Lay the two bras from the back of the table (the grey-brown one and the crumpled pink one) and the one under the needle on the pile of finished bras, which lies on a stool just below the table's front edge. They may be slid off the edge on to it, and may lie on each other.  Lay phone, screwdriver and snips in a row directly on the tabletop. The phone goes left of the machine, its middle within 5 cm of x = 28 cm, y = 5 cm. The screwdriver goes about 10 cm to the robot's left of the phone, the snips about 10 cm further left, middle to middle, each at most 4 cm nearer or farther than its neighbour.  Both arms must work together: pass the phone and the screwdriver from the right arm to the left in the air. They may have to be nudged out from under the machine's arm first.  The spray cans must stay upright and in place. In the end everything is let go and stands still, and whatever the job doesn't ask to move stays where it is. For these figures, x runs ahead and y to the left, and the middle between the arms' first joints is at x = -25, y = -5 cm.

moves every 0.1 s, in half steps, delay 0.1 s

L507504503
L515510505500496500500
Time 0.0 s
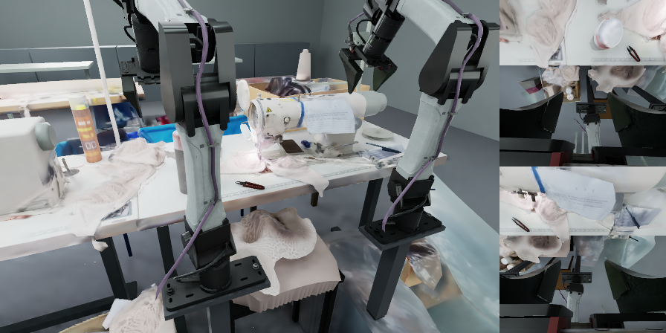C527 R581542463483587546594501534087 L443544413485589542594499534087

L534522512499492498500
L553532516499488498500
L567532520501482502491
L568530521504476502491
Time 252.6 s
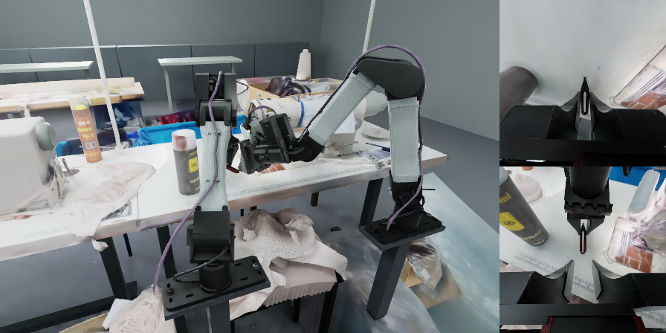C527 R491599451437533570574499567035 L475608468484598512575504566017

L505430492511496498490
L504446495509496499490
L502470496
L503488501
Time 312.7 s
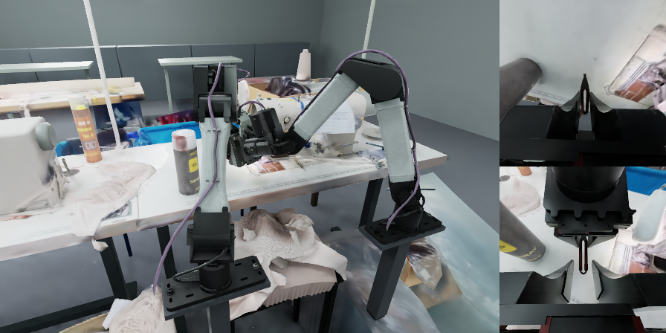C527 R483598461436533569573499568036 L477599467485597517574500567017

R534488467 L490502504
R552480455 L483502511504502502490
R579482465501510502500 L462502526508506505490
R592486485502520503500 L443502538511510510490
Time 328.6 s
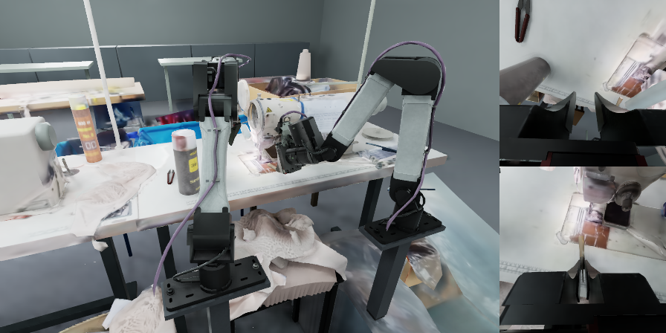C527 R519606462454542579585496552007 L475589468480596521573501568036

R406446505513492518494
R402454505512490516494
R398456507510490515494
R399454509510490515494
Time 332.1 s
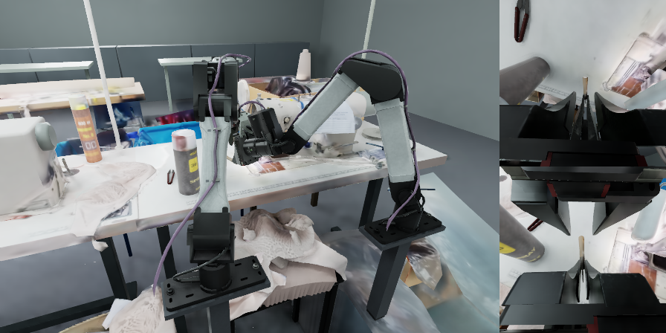C527 R483598461438534570575499567007 L475589468480596521573500568036

L501540494490500492500
L500540493490500492500
L496536493491500494500
L495536492492500495500
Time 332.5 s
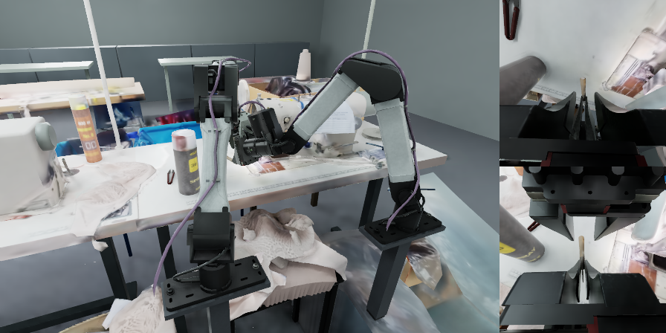C527 R483598461438534570575499567007 L477592468483597518574500567036

L493534493493500497500
L493536493494500499500
L491534494
L491534494
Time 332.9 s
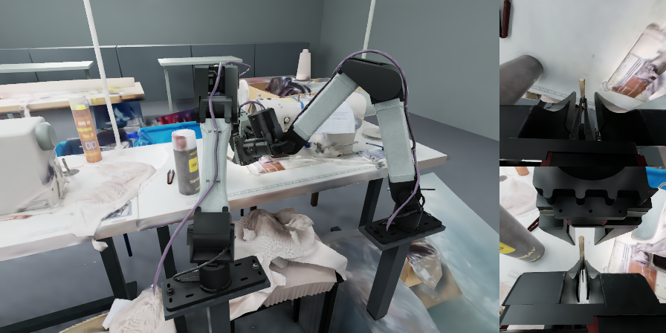C527 R483598461438534570575499567007 L478595467485597517574500567036

L491532494
L491524496
L491516496
L491508496
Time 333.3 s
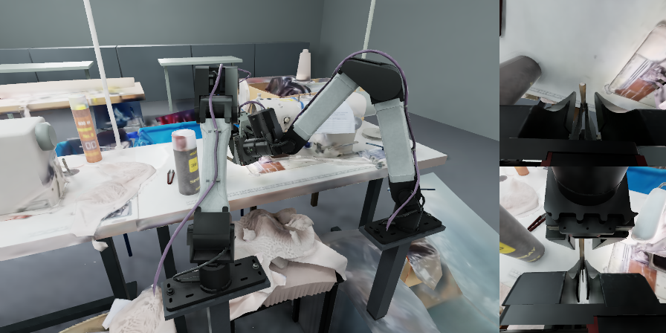C527 R483598461438534570575499567007 L478599467485598515574501567036

L490506495
L490506495
L490506492
L491504494
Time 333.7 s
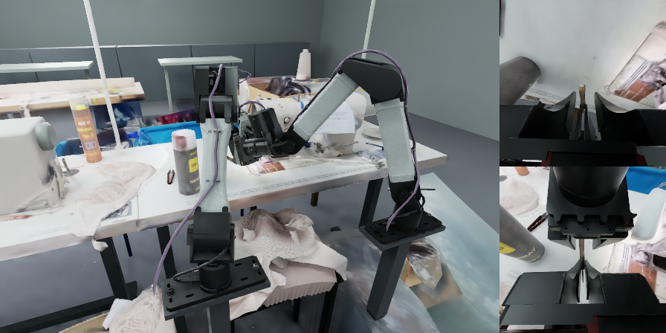C527 R483598461438534570575499567007 L478600467485598516574501567036

L492500495
L493492500
L497490502
L498490501
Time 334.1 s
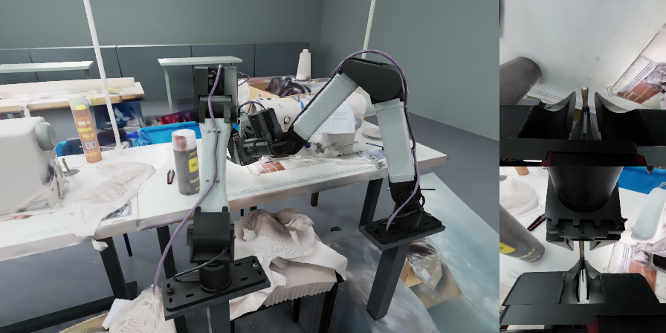C527 R483598461438534570575499567007 L477601466485598514574502567036

L500490500
L500492500
L500492500
L500492500
L500492500
L500492500
L500492500
L502494499
hold
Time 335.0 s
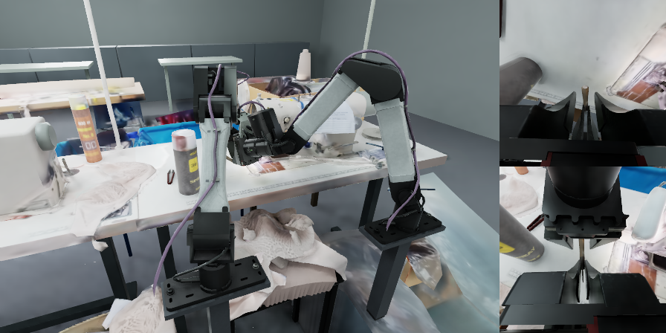C527 R483598461438534570575499567007 L476600467485598515574501567036

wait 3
L500504500
L500508500
L500510500
L501512502
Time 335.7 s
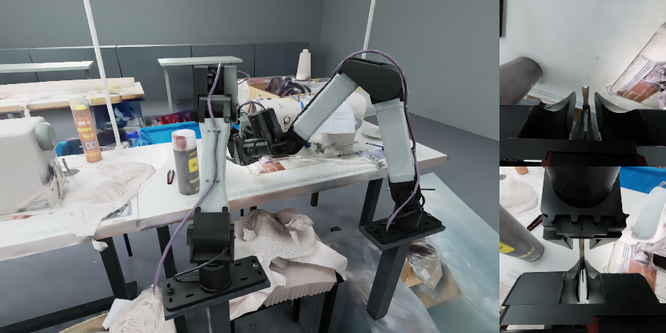C527 R483598461438534570575499567007 L476600466485598515574501567036

L500508504502500499481
L501504506502500499481
L500502507502500499488
L499500506
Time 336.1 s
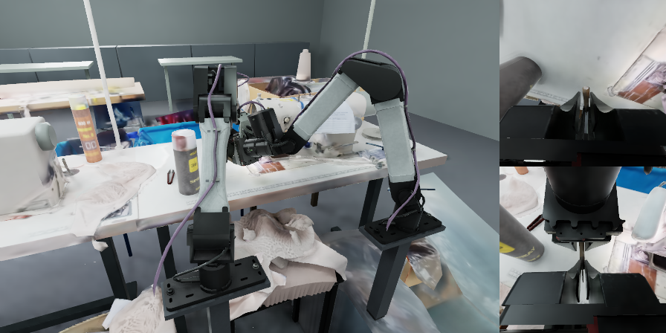C527 R483598461438534570575499567007 L477602466485598514574501567018

L499500506
L499500506
L499500506502498499482
L499500506502498499482
L499500506500500500489
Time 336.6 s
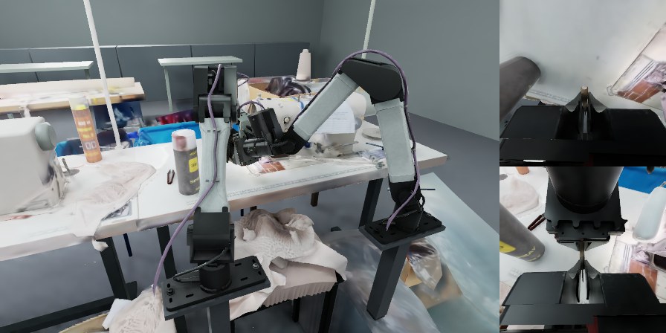C527 R483598460437534570574499567007 L477602466486598515574501567011

L498500504500498500489
L498500504501498502490
L499500506
L499500506
L498500504
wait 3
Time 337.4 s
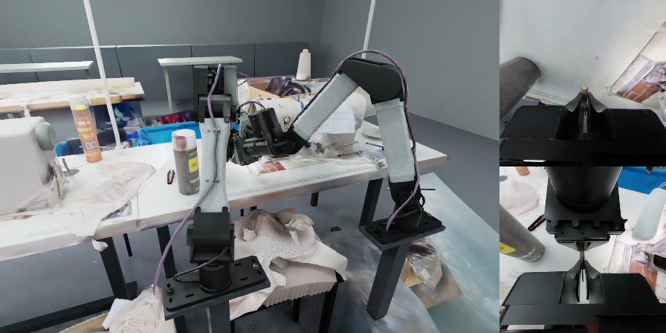C527 R483598461437534570574500567007 L477601466486598515574500567011

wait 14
R502502499500500500525
R502502499500500500525
R502502499500500500520
L502506496
R498496501 L503506493
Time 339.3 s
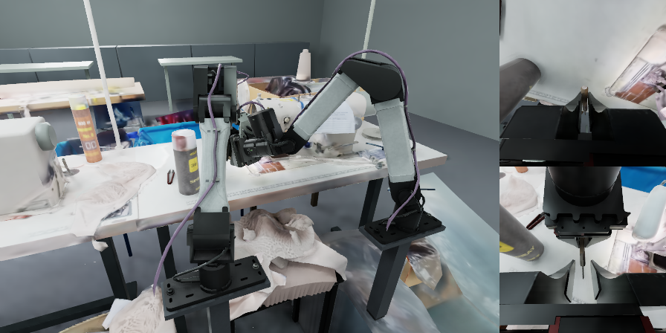C527 R484599461438535570574499567030 L476601467485598516574500568011

R498496501 L503506493
R498496501 L503506493
R498496501 L503506493
R498496501 L501506494
R504492495 L503506493
R510488489 L503504493
R522476472 L493506500497504499490
R531458459503500505500 L485506507500506500490
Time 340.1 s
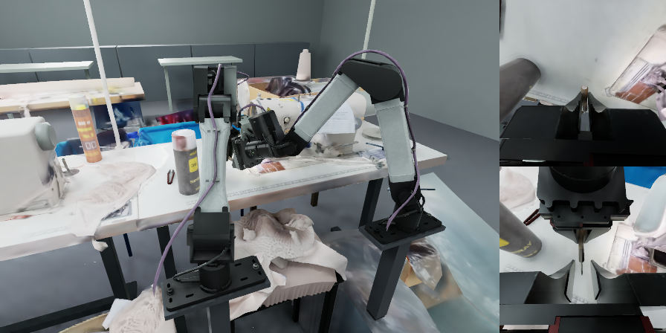C527 R485601460438537570574498567030 L476601467485598516574500568011

R550450459504510507500 L460504523506512506490
R568456469504522507500 L438498541513518509490
R557476490502524503500 L449490539514516508490
R565492506503532501500 L442486551518518510490
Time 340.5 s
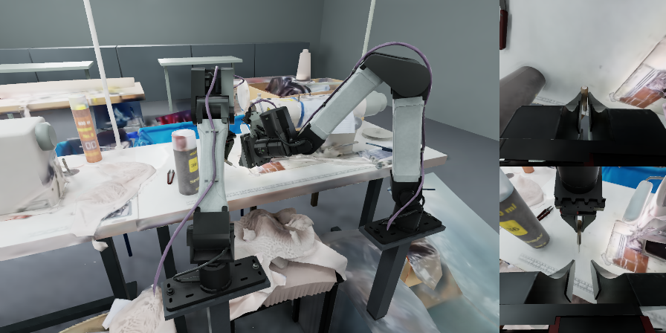C527 R492594451437534570575500567030 L471603469484597516575501566011

R573500515502540499500 L439482557519522512490
R575502514501538497500 L440482559519522512490
R582498522502542499540 L433488551516524511490
R591498528504544500540 L428494543515526509490
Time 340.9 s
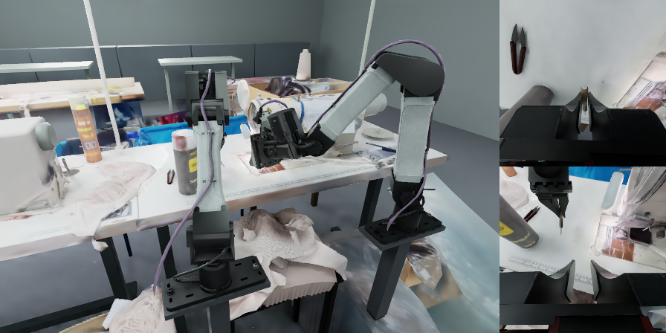C527 R501594452447533578583500556038 L462604474483596523580500560011

R591504528503542498540 L435494539514526508490
R592510541503536498518 L440498533512530504490
R590510552504532500511 L447500528511532503490
R590512561506528499500 L454500524509532499490
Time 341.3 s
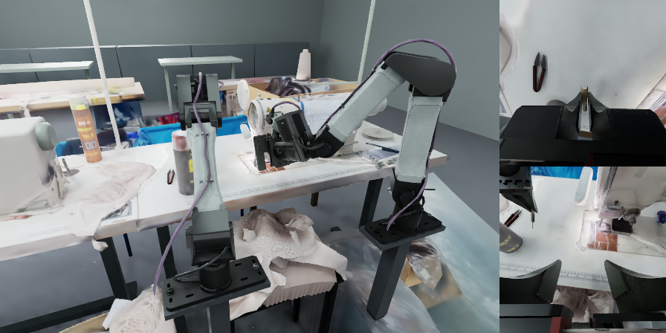C527 R512596454459533585590499543086 L451606476481595526585502553011

R577506567509522504500 L456506520506532499490
R564500568511514507500 L457514518505532497490
R542494556511506507500 L469508519505528497490
R533500557510500505500 L486512516503522493490
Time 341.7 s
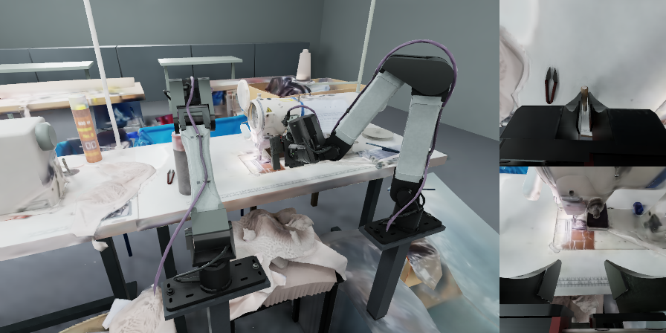C527 R525600463470533590595498532086 L443609476484595527589502545011

R530508559509496504500 L501514516501518494490
R524512549507496500500 L507506515501514494490
R514516548507494500500 L509508511499512494490
R496512547510492501500 L511504510499510494490
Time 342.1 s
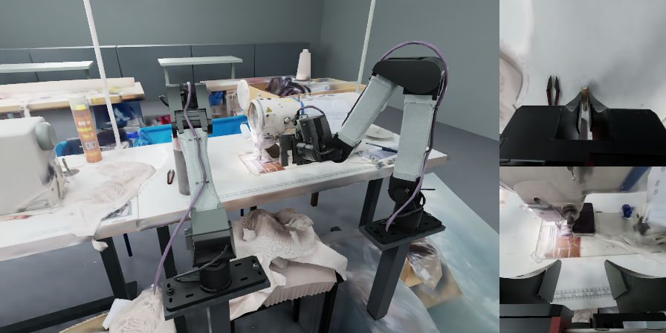C527 R533602472473529592596500528086 L440615476487596525592502539011

R493512542508492502500 L510498508501508494490
R492506543511496503500 L513498501499508494490
R482494542512494504500 L512496500499508494490
R477494543512496504500 L512498500499506494490
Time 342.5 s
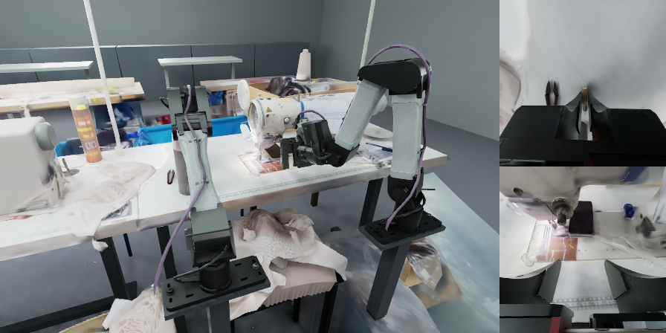C527 R534606476472529591595499530086 L440616477488596526593502538011

R478490544512496504500 L512500500499506494490
R479488539512498504500 L512500500499506494490
R484488531509498504500 L512500500499506494490
R486490530509498504500 L512500500499506494490
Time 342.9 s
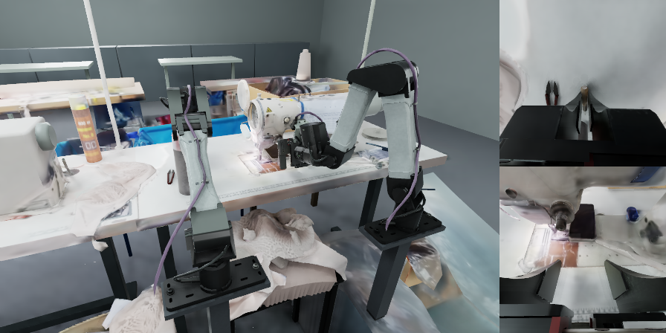C527 R532608480470527592595499531086 L440616477488596526593502537011

R487492532508498502500 L512500500499506494490
R488496534508500502500 L511500498500506496490
R489496531508500502500 L508500497
R490492525508500502500 L505500497
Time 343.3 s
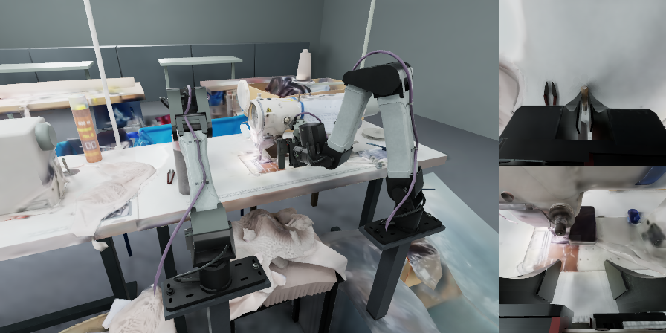C527 R532608482470525592595500531086 L441616478490596526593500536011

R492490521507498500500 L502500496
R493488519506498501500
R493490519
R493490519
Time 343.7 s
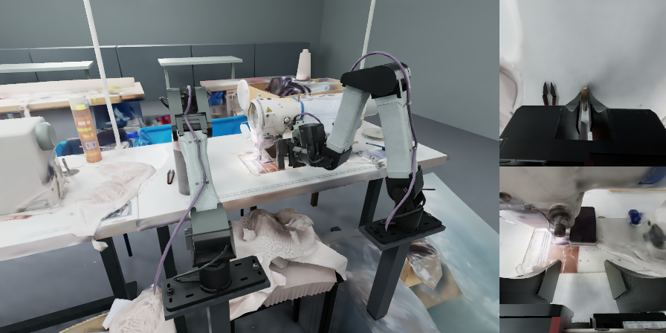C527 R531608483470524592595500531086 L442616478491596526594499535011

R494494513
R497498507
hold
hold
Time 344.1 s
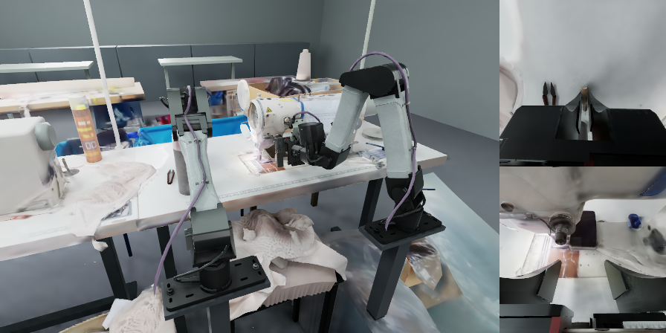C527 R530607485469523592595500532086 L442616478491596526594499535011

hold
hold
hold
L499500498498498501518
L499500498498498501518
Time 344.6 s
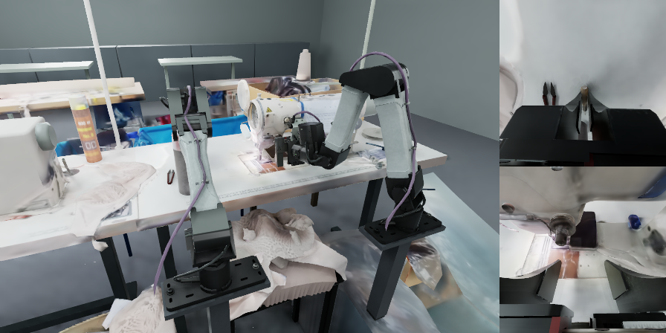C527 R530607485469522592595499532086 L441616478491596526594499535012

L499500498498498501516
hold
hold
hold
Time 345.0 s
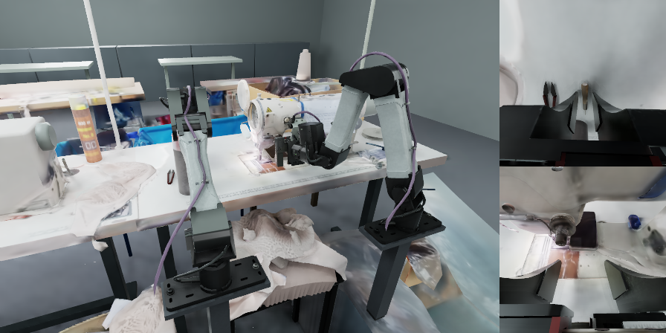C527 R530607485469522592595499532086 L441616477491596526594499535028

hold
hold
hold
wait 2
R499504503503502501500 L499492503503500501500
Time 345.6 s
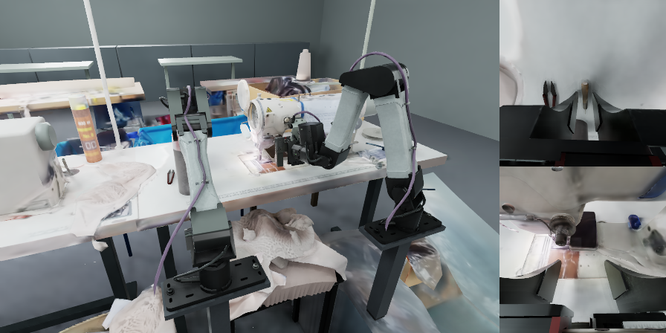C527 R530607485469522592595499532086 L442616477491597525594499535028

R499508506 L497482507506500501500
R497512511506502501500 L498462508511500503500
R495512515509502504500 L499444510515500505500
R496508519512502504500 L518430517520494506500
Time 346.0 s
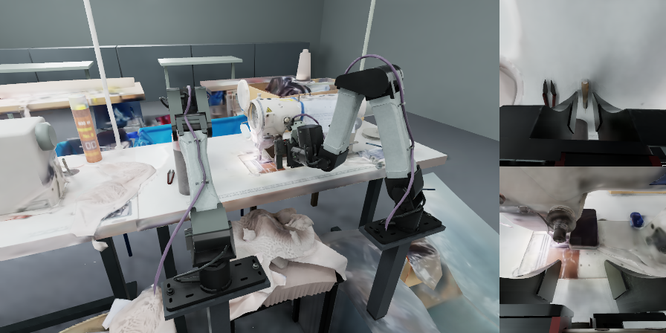C527 R530610486469522592595499532086 L442616476492597524594499535028

R496506519515502505500 L536416524525488510500
R495496522516502507500 L559406534529480512500
R493492523516502507500 L577400548532476513500
R495488518513502506500 L564412550532478510500
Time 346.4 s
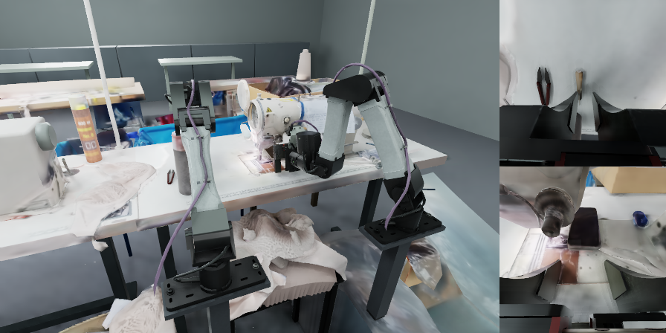C527 R529614489469518593595499531086 L448612475488596524592501540028

R496492519512502504500 L558418532527476509540
R496494519511500503500 L550416516523474507540
R497496518511500503500 L543418508520476506540
R499496513508500502500 L543416497517480504520
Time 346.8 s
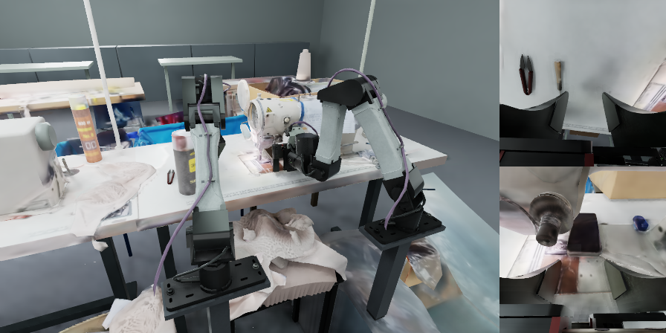C527 R528614492470513594595500531086 L458607478483595527588502548071

R497498507507500500500 L539422487511484503512
R495498503 L533430482507486500500
R497498502 L526434481507488500500
R498500501 L522434486510490501500
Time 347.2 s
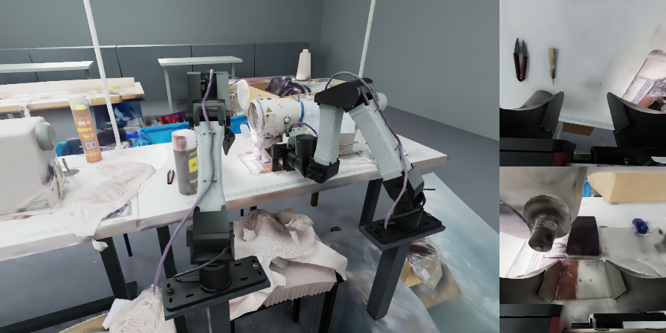C527 R528614494470510595595500530086 L464603476482595526584501554086

L517434494513492501500
L517434497514494503500
L517438497511496503500
L517440494511496503500
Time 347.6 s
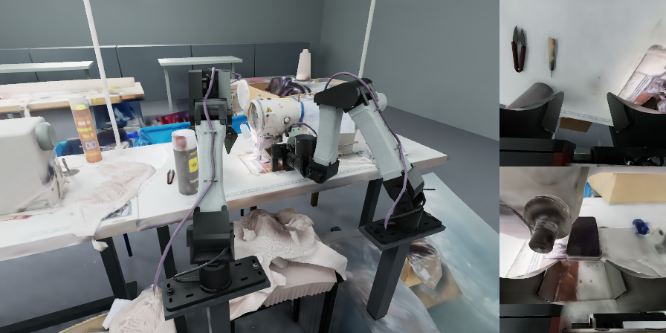C527 R528614494470509595595500530086 L467600474481595524582502558086

L518438496511496503500
L516436499514496503500
L511436503515498502500
L507436507517498504500
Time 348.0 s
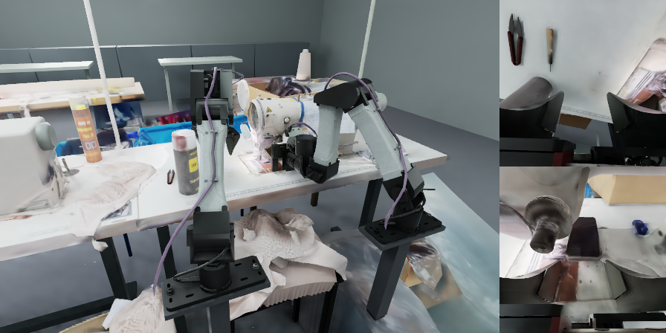C527 R528613494470509595595499530086 L469600472481596520581503559086

L504438510518500503500
L504440510517500504500
L505442511517500504500
L504442510517500504500
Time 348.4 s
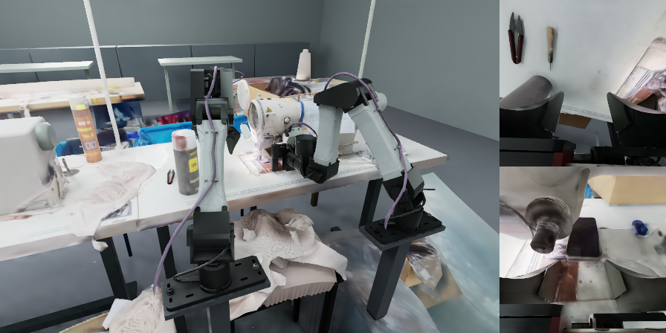C527 R528613494470509595595499530086 L469599471481596521580503559086

L504446510515500502500
L501460509513500501500
L500482507507500500500
L499502506
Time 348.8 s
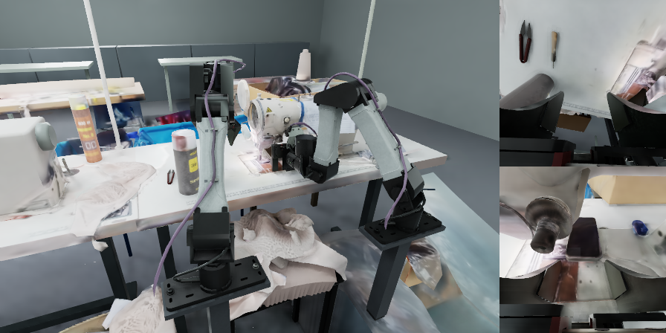C527 R528613494470509595595499530086 L470591472480594527580500559086

L500510504
L499510503
L499510503
L499510503
L499510503
L499510503
L499510503
L499510503
L499510503
L501508502
L501510502
L500510500
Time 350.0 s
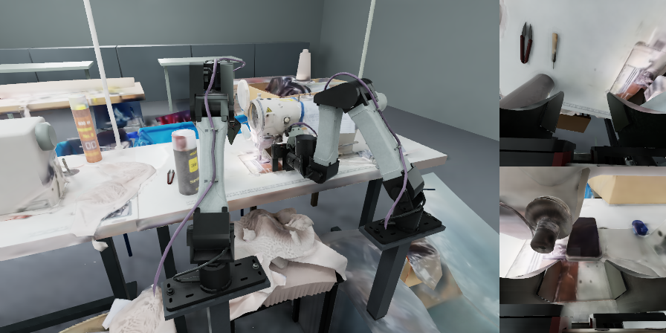C527 R528613494470509595595499530086 L470591472480594528580500559086

L500508500
L502508499
L501508497
L501508497
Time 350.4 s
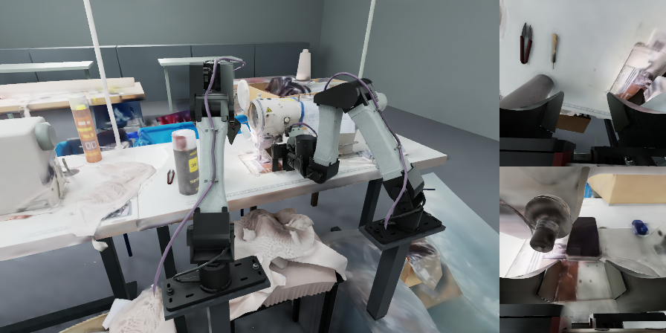C527 R528614494470509595595499530086 L470591473480594528580499559086

L502506499
L501504497
L501504497
hold
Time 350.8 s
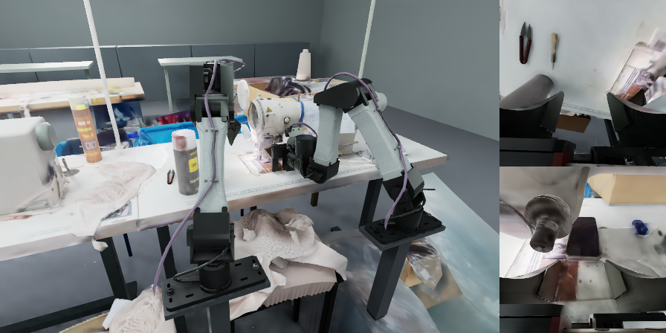C527 R528614494470509595595499530086 L470592472480594528580500559086

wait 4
R502500503
R503500508
R503500508
R501500506
R501500506
R499500506
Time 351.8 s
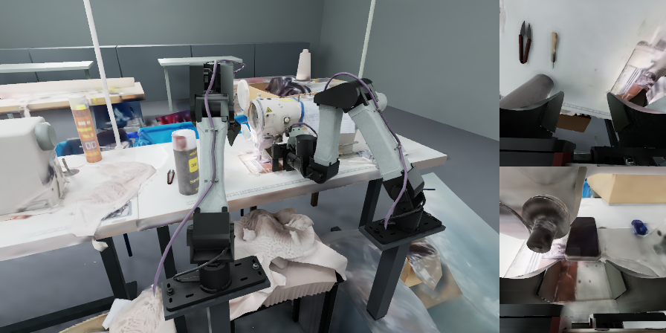C527 R528614494470509595595499530086 L470592472480594527580500559086

R499500506
R499500506
R499500506
R500500504
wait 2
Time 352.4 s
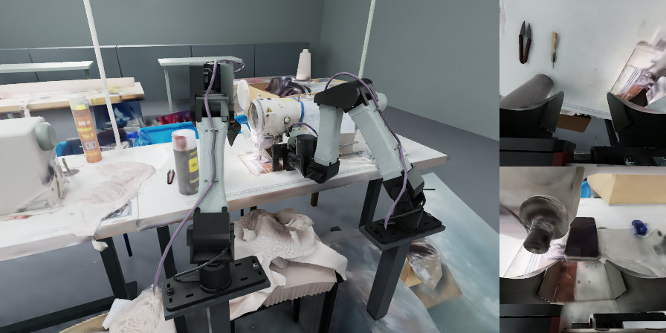C527 R528614495470509595595499530086 L470592472480594527580500559086

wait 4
R495500508501500502500
R494498513
R493500519
R493500519503498501500
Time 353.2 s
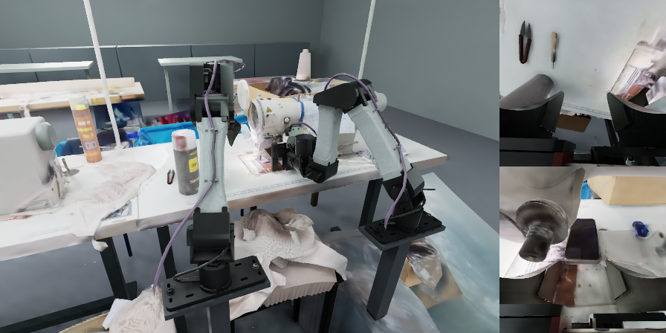C527 R527613496470508595595500530086 L470592472480594527580500559086

R493504516
R495506510
R493502511
R492500514
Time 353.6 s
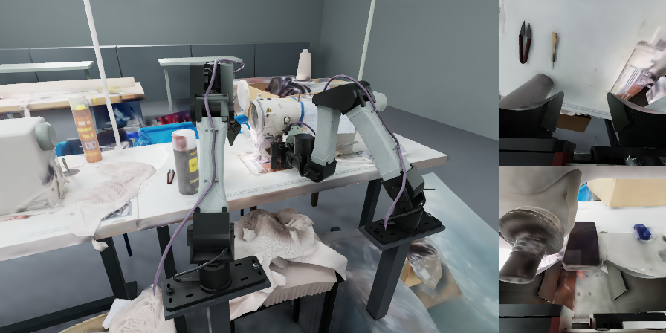C527 R527613499470506595595500530086 L470592472480594527580500559086

R494504513
R499508506
R500508500
R499508498
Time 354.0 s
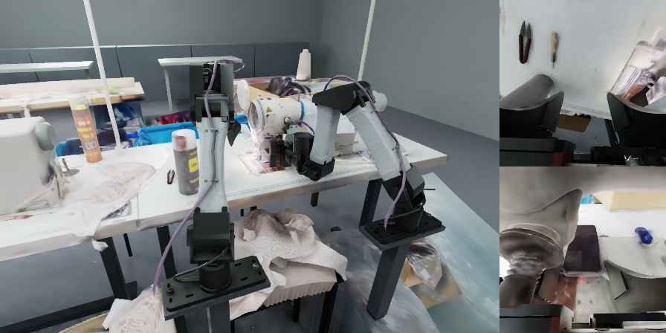C527 R526613501469506595595501531086 L470592472480594527580500559086

R499508498
R499506498
R499504498
hold
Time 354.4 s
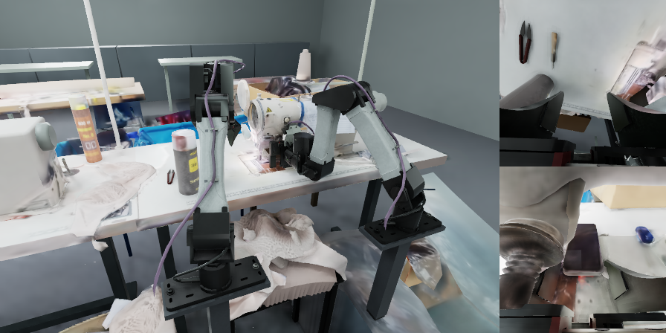C527 R526613501469507595595500531086 L470592472480594527580500559086

hold
hold
hold
R500502500500500500460
